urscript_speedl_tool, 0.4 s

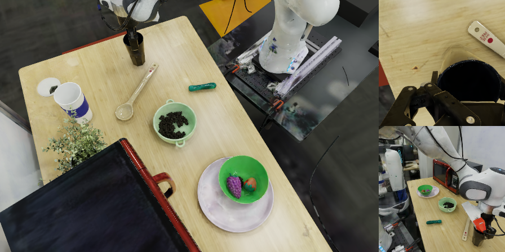R -215 836 778, 0 100 0, 22 0 -98, 76. Camera 940, -1 89 45, 100 1 0

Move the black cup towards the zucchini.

speedl(in_tool([0.000, 0.000, 0.000, 0.00, -0.01, 0.00]), a=5)
rq_move(0)
